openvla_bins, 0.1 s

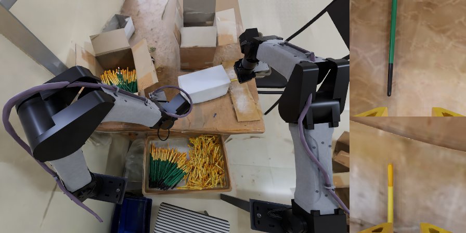R 317 -188 711, 19 16 97, 26 94 -20, 16. L -55 -19 671, -14 -19 97, 95 -30 7, 27. Camera 653, -8 -41 -91

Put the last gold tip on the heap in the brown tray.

128 126 135 129 128 127 43 125 127 134 128 128 128 74
